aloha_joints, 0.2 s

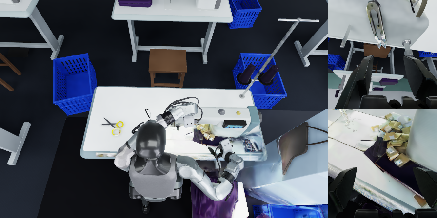R joints 23 -47 -39 4 31 10 71, 168 -338 112, 68 44 -59, 49 -87 -7, 82. L joints -146 -13 -108 72 -30 -21 -91, 296 -126 291, 46 11 -88, -24 97 0, 43. Camera -170 -38 1148, 47 1 -88, 7 -100 2
[-2.543, -0.220, -1.888, 1.263, -0.516, -0.369, -1.596, 0.52, 0.406, -0.821, -0.689, 0.062, 0.542, 0.174, 1.240, 1.00]

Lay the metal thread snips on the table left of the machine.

[-2.529, -0.229, -1.906, 1.259, -0.510, -0.364, -1.566, 0.52, 0.406, -0.821, -0.689, 0.062, 0.542, 0.174, 1.240, 1.00]
